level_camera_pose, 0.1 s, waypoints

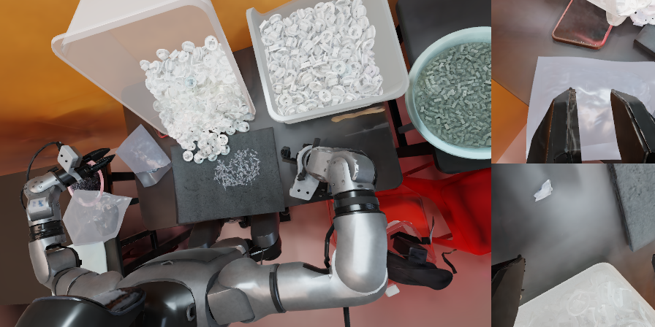R 8 607 34, -24 96 15, -93 -27 23, 79. L -532 581 44, 52 65 56, 74 -1 -67, 20. Camera 696, -21 98 2, 98 21 0
R502652258476596515407473523079 L367645261552565556574499433020

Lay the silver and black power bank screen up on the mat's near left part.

R514652253489599509402488516080 L367645261553565555573499432020
